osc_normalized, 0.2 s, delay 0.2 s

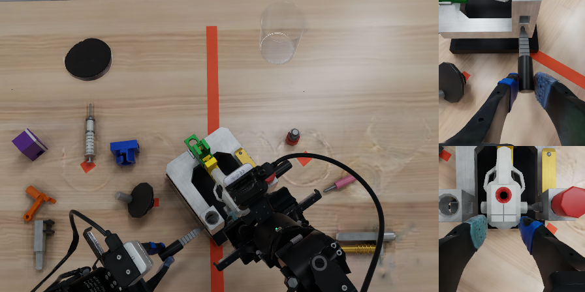R 262 -47 89, 48 31 -82, 55 -84 0, 32. L 204 70 77, 46 -71 -54, -84 -55 0, 15. Camera 129 -4 816, 30 -1 -95, -4 -100 0

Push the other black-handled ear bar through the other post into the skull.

[0.000, 0.000, 0.000, 0.000, 0.000, 0.000, 1.00, 0.009, -0.001, 0.000, 0.012, 0.008, 0.000, 1.00]
